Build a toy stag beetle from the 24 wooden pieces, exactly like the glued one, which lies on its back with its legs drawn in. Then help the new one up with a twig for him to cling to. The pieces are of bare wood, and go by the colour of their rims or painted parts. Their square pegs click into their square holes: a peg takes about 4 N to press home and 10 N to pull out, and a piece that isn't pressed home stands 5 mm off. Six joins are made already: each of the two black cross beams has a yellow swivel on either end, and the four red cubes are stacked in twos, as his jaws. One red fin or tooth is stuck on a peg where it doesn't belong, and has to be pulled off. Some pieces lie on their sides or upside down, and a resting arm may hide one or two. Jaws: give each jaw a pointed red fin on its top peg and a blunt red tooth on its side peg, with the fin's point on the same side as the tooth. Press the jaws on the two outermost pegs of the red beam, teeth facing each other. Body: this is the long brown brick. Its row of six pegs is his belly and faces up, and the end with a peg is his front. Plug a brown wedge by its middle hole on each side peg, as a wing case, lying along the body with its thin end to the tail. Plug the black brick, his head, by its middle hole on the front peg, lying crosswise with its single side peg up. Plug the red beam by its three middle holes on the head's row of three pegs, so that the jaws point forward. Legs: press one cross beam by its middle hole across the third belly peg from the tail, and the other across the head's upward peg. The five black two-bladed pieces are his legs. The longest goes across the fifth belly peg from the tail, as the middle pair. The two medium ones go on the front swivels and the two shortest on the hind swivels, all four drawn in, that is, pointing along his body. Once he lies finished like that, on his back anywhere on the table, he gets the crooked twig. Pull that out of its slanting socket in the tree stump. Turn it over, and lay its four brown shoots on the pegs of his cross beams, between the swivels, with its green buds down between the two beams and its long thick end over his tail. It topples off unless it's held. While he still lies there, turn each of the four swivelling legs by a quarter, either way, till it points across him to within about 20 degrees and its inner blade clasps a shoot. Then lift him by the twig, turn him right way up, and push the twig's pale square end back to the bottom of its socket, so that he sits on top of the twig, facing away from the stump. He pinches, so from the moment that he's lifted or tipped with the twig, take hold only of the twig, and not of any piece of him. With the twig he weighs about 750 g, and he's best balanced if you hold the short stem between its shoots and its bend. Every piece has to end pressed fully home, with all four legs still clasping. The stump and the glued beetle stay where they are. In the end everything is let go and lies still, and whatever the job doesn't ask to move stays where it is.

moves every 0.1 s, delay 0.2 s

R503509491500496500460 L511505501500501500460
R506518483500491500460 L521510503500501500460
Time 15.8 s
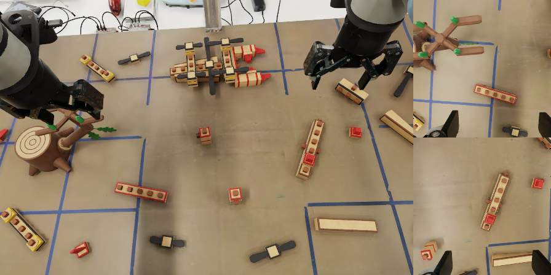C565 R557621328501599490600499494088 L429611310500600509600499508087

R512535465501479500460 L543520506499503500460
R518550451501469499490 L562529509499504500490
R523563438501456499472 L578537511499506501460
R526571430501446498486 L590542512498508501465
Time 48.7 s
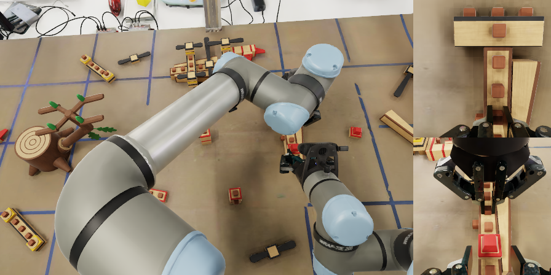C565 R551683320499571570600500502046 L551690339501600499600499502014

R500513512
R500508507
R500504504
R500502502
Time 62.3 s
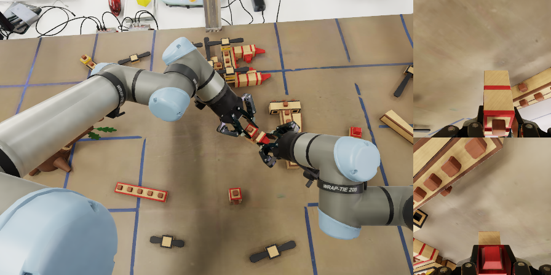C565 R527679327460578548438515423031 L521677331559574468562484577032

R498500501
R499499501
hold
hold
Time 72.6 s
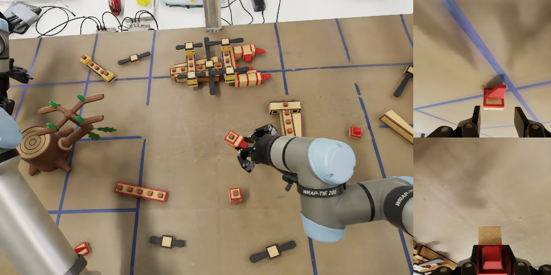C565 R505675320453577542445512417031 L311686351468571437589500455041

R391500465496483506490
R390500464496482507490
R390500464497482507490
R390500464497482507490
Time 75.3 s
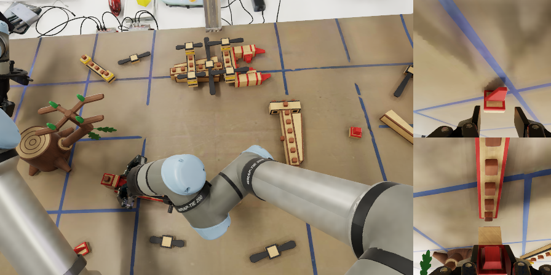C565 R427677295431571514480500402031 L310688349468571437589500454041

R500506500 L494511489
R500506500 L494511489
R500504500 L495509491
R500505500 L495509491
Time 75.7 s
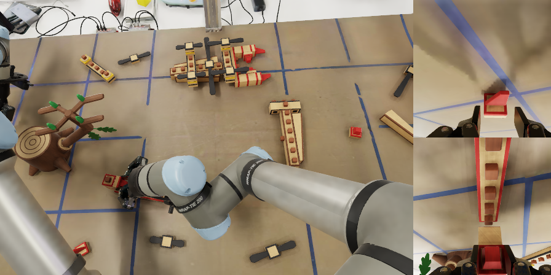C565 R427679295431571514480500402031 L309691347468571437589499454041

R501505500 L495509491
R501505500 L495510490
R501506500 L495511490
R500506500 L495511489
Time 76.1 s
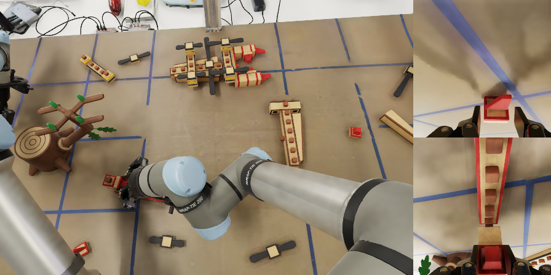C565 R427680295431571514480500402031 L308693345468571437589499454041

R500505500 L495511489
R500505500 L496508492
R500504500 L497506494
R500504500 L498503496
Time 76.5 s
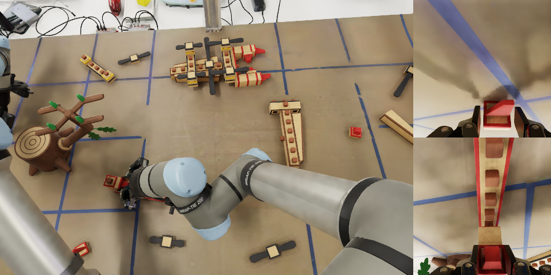C565 R427681295431571514480500402031 L307695343468571437589499454041

R500504500 L499502498
R500503500
R500502500
hold
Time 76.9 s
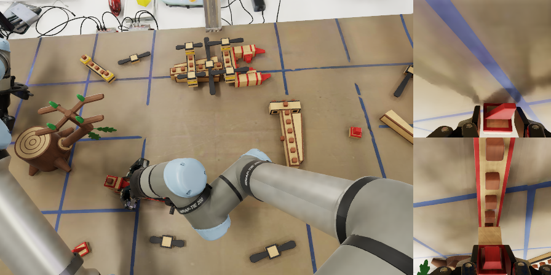C565 R427682295431571514480500402031 L307696342468571437589499454041

hold
hold
R501502500 L500500500500501500460
R501503500 L500500500500501500460
R501504500 L500499500500501500460
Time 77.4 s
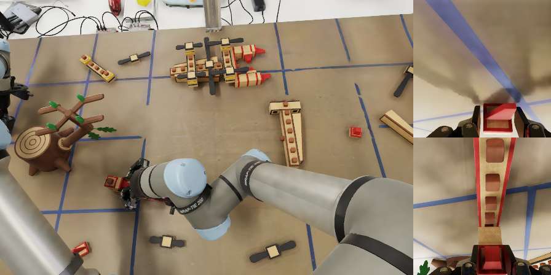C565 R427682295431571514480500402031 L306696342468570437589499454041

R500505500
R500506500 L500499500500500500469
R500507500 L500500500500500500469
R500506500 L500500500500500500469
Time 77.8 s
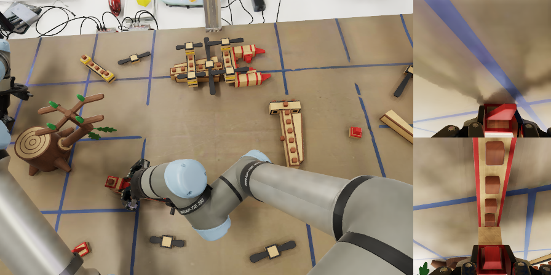C565 R427683295431571514480500402031 L306696342467570437588499453031

R500505500
R500503500
hold
hold
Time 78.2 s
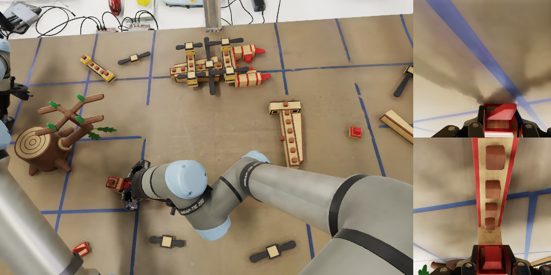C565 R427684295431571514480500402031 L306696342467570437588499453031

hold
R501499500
R500497500
R503498502499503500490
R505498504499507500490
R511498509499514500490
R515498512500521500490
R519498515500526500490
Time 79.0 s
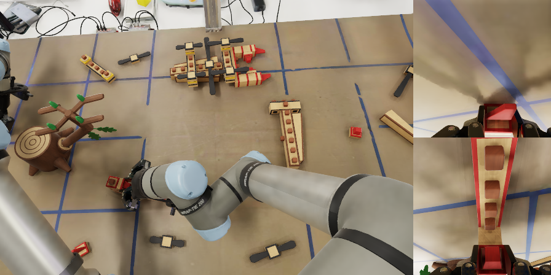C565 R428684296431571516477499403031 L306696342467570437588499453031

R522498517500530500490
R524498518500532500490
R525498519500533500490
R523498517500530500490
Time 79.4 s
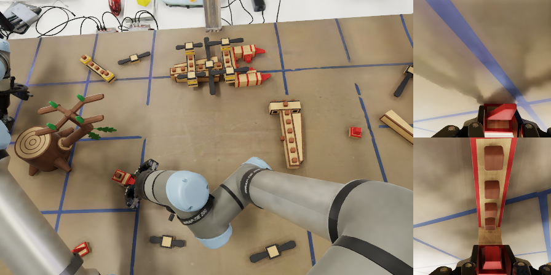C565 R432684300436571530456499410031 L306696342467570437588499453031

R521498516500527500490
R517498512500522500490
R513498510500518500490
R508498506500512500490
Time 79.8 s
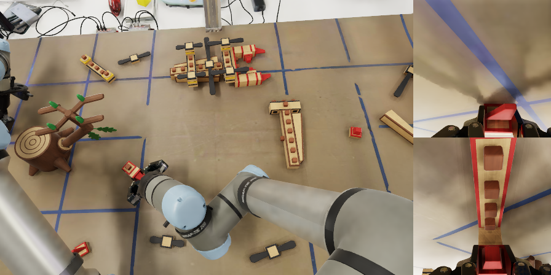C565 R438684304446571545435499424031 L306696342467570437588499453031

R505498503500507500490
R502498502500504500490
R501498501
R500498500
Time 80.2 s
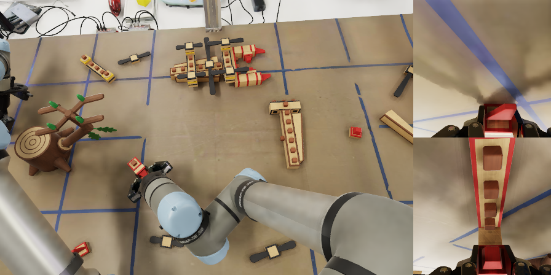C565 R440684306450571550428499430031 L306696342467570437588499453031

R500498500
R500498500
R500498500
R499498500
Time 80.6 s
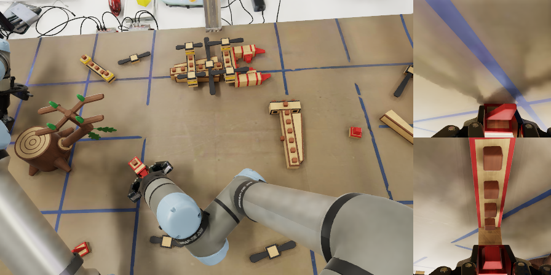C565 R440684306451571550428499431031 L306696342467570437588499453031

hold
hold
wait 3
R500500500500500500514 L500491500
R501500500500500500512 L500483500
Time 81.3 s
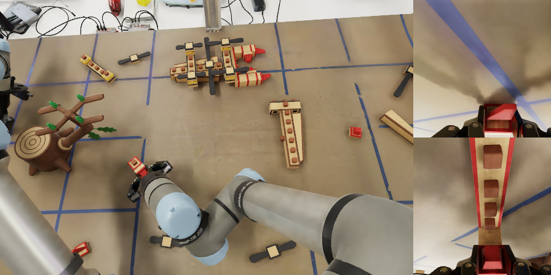C565 R440684306451571550428499431031 L306696342467570437588499453031

R501500500500500500512 L506467495502500498490
R501500500500500500512 L511453490504500496490
R505494496500500500509 L528445473508500491490
R509489491 L543442457512501487490
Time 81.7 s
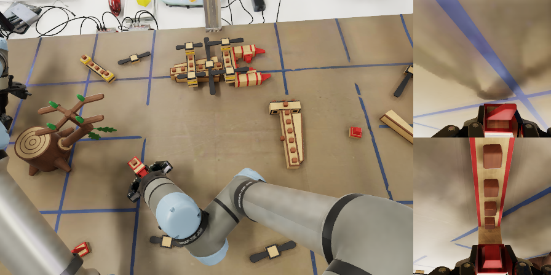C565 R440684306451571550428499431043 L307691341468571438588499453031

R514478491494498504500 L557442445517501483490
R519469493487497508500 L567444438520502479490
R514470506473494515500 L578450437524503477490
R509473519461492521500 L587456439526504475490
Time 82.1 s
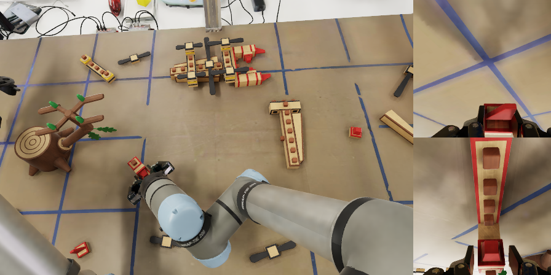C565 R442680304449571548429496430042 L318677331476581446588494452031

R503478529450490523500 L596465445529504474490
R499481536444489524500 L602472450530505473490
R498481539440488522500 L607480457532505473490
R497481540439487519500 L611486462534505473490
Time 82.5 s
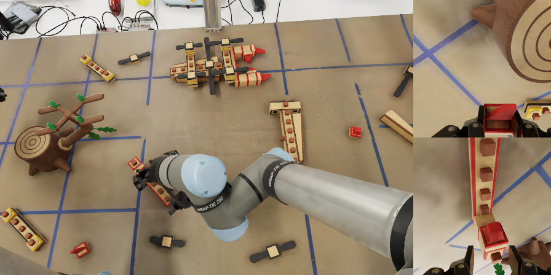C565 R443675308435574519437462432042 L339667317494594465584486448031

R498483539443488515500 L614492468535505473490
R498483539448489511500 L615495473536505474490
R498485535458491508500 L617498479536505475490
R498487531466492505500 L618500484536505476490
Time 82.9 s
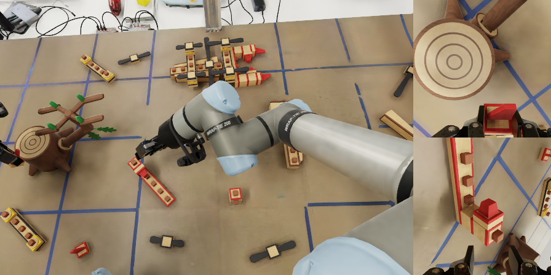C565 R442672317426563477451426453042 L366664308515599493578484440031

R499491522477495503500 L618501492535505478490
R500494514485497502500 L618502498534505479490
R500497508492499501500 L617503506532504482490
R501499504496499500500 L616504511531503483490
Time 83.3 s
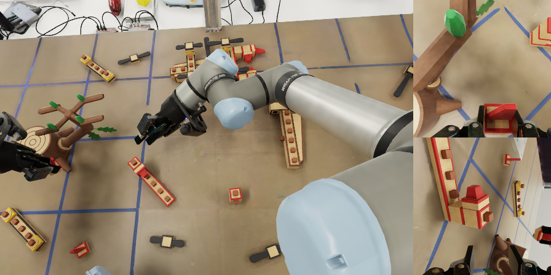C565 R442668324425551457457414472042 L394664304534592520573488433031

R501501503 L605505515526503486490
R501502502 L596505517522502488490
R500502501 L578504515517502491490
L563504513513501493490
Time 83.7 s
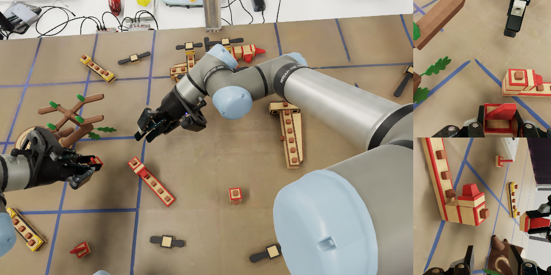C565 R442668324426550455458413474042 L420665308546579541570496429031

L543502509508501495490
L527501505505500497490
L515501503
L507501501
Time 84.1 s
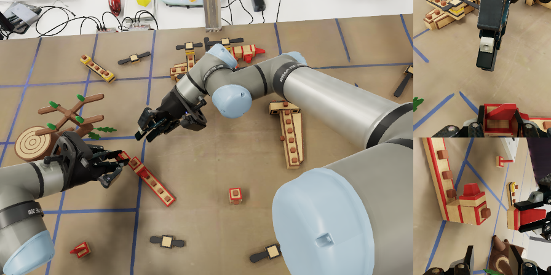C565 R442668325426550455457413475042 L434666311550572548569500428031

L503501500
hold
hold
hold
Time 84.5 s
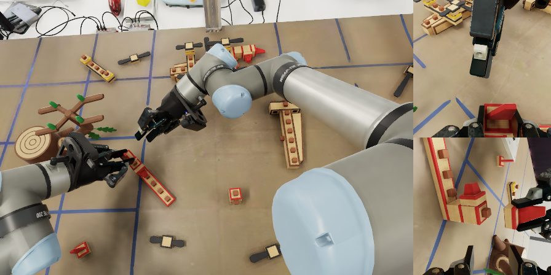C565 R442669325426550455457413474042 L436666311551571549569500428031

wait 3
L500503501
L500507502
L500510502
L500513502
L500514502
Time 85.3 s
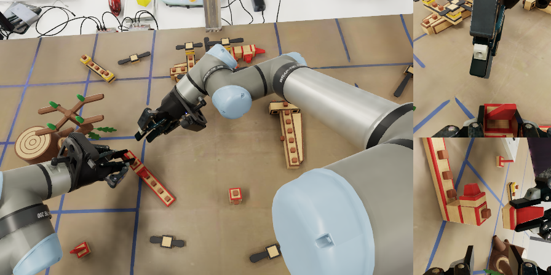C565 R442668325426550455457413474042 L436667311551571549569500428031

L500515501
L500513501
L500512501
L500509500
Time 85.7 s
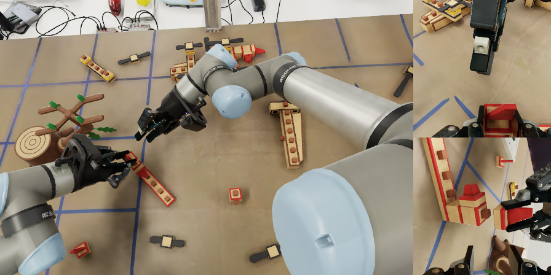C565 R442668324426550455457413474042 L436670312551571549569500428031

L500507500
L501506500
L500505500
L500504500
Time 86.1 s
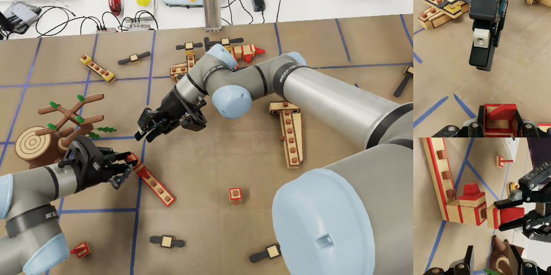C565 R442668325426550455457413474042 L436672312551571549569500428031

L500504500
L500503500
hold
hold
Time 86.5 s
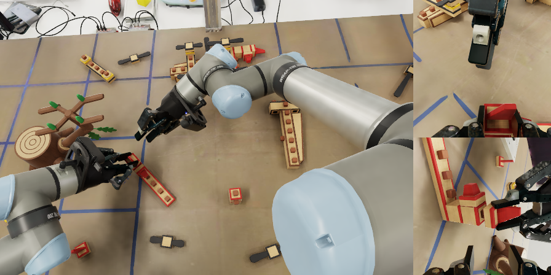C565 R442668325426550455457413474042 L436673312551571549569500428031

hold
hold
L500501500
L500502500
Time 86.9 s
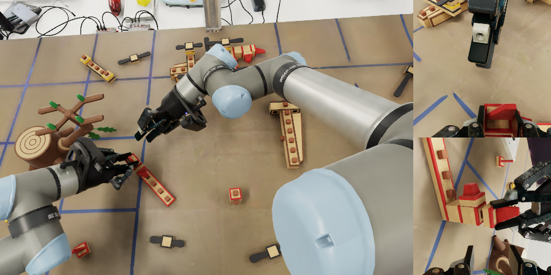C565 R442668325426550455457413474042 L436674312551571549569500428031

L500503500
L500505500
L500506500
L500507500
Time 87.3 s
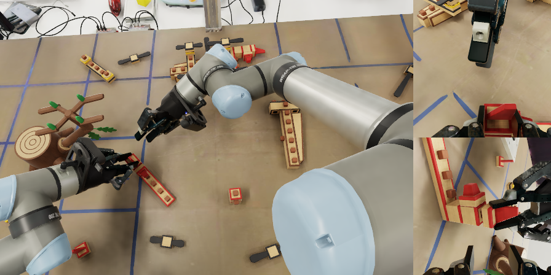C565 R442668325426550455457413474042 L436674312551571549569500428031

L500505500
L500504500
hold
hold
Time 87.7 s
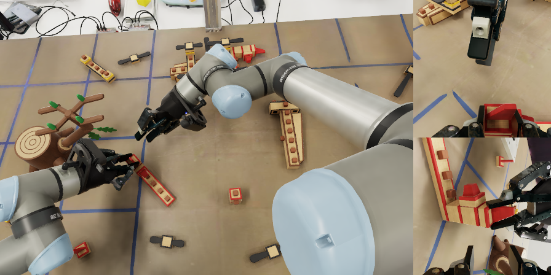C565 R442668325426550455457413474042 L436676312551571549569500428031

hold
hold
hold
R513501501501500499500 L500500500500499500514
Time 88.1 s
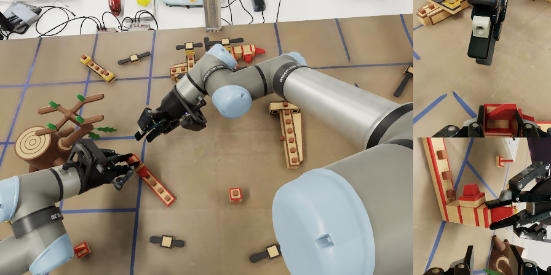C565 R442668325426550455457413474042 L436676312551571549569500428031

R526502502503499499500 L500500500499499500510
R551504504507498497500 L500500500499499500510
R572505506510496495500 L500500500499499500510
R591507507514494493500 L496494496500500500506
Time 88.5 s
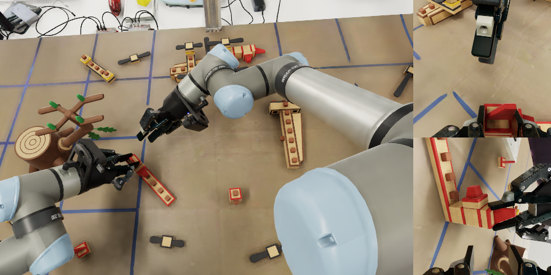C565 R445669325426551455457414473042 L436676312550571549570500428035

R604508508517493491500 L492488492
R611509508519491490500 L483480482497498500500
R615509508521490489500 L475474472493495499500
R617510508522488487500 L466483457481486498500
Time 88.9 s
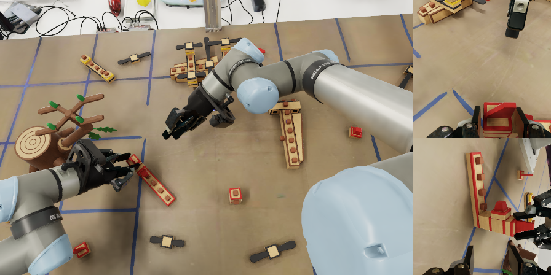C565 R467671327432561459453421461042 L435674311550571549570499429041

R618510508523487486500 L459494444470478497500
R619510508523486485500 L457504437461470497500
R619510509524485484500 L457511433455464498500
R619509509523484483500 L459514434454460500500
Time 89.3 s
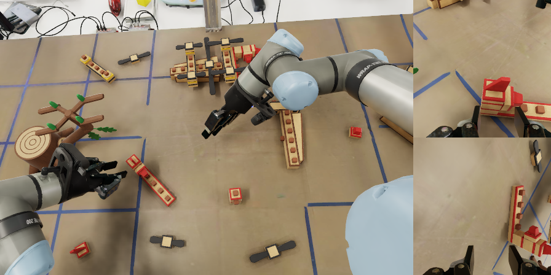C565 R495674329443574465450435443042 L426671300546578542578486439041

R619509509523483483500 L460515435453457503500
R619509509522482482500 L460515437455455506500
R619509509521482482500 L460515438456454509500
R619509510520481481500 L459516438459453512500
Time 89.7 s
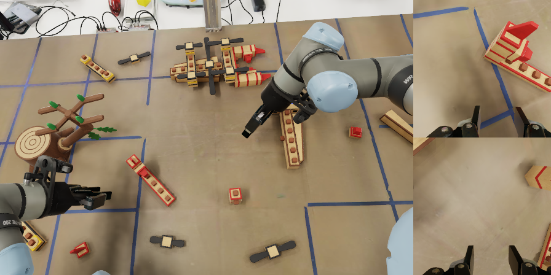C565 R524676332458587475452455425042 L417675285535591522593470478041

R619509510519481481500 L459516437461453515500
R619509509517482481500 L460515440467458516500
R619509509516482482500 L462514442471462516500
R618508509514484483500 L468512451478470514500
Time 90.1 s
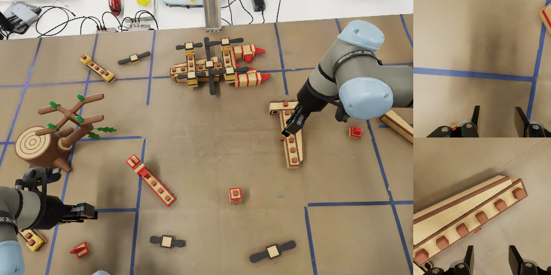C565 R552679334476596485459476412042 L407679270522598499595479524041

R617508509512485484500 L473511458483477512500
R606507508510487486500 L482507471489485508500
R597506507508489488500 L489505481494491505500
R579505505506491490500 L494502490497495502500
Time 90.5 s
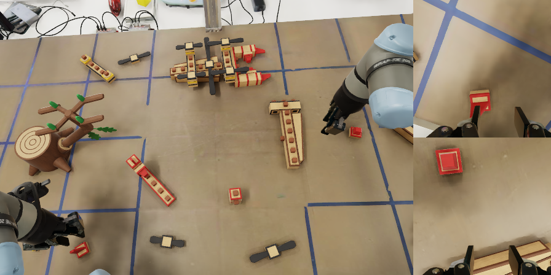C565 R580681337491599494469491405042 L399682258512598486587497549041

R564504504505493493500 L497501495499497501500
R543503502503496495500 L499501497
R526503501502498497500
R514502500
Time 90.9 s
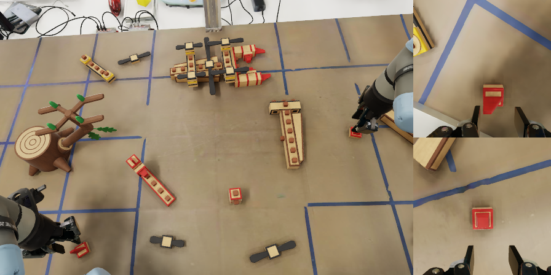C565 R599682338499600499476499403042 L398683256511598484585500553041

R507501500
R503501500
hold
hold
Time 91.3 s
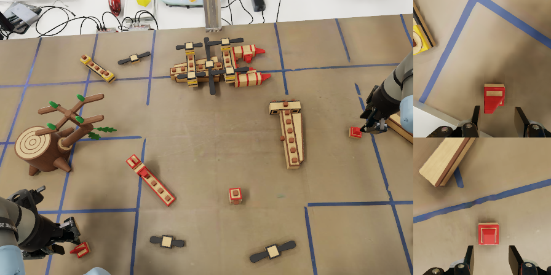C565 R602682339500600500476500403042 L398683255511598484585500553041

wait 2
R500506500 L500505500
R500512500 L501511499
R500523500 L502523497
R500533500 L503532495
R500537500 L504536494
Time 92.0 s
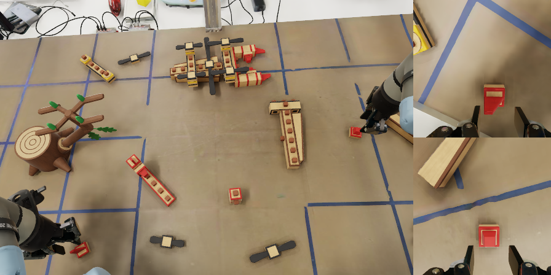C565 R602684339500600500476500403042 L398684255511598484585500553041

R500538500 L504536493
R500532500 L503531494
R500526500 L502525495
R500517500 L501517497
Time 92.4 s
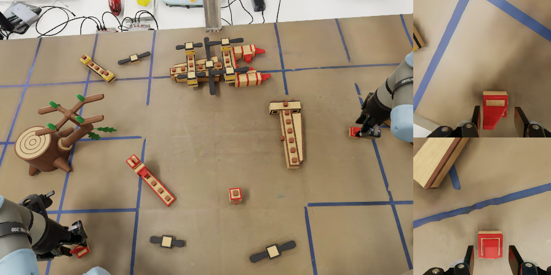C565 R602693339500600500476500403042 L399693254511598484585499553041

R500511500 L501510498
R500506500 L500506499
R500503500 L500503499
hold
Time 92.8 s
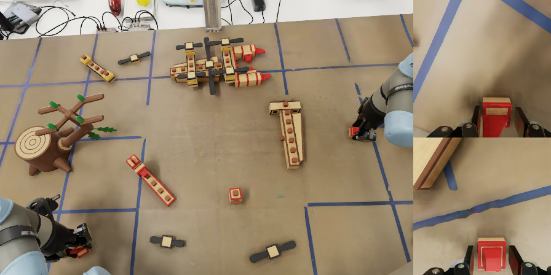C565 R603697339500600500476500403042 L399697253511598484585499553041

hold
hold
R500500500500500500460 L500500500499501500460
R500499500500501500460 L500500500499501500460
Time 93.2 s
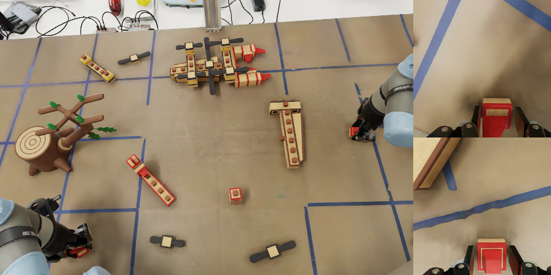C565 R603698338500600500476500403042 L399697253511598484585500553041

R500499500500500500460 L500500500499501500460
hold
R500500500500500500470 L499499501500500500469
R500500500500500500470 L500499501500499500469
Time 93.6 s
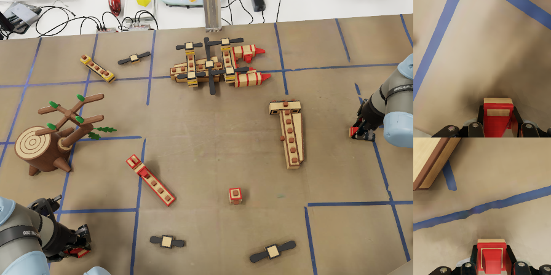C565 R603698338500600500476500403031 L399697253511598483585500552031

R500500500500500500470 L500499500500499500469
hold
hold
hold
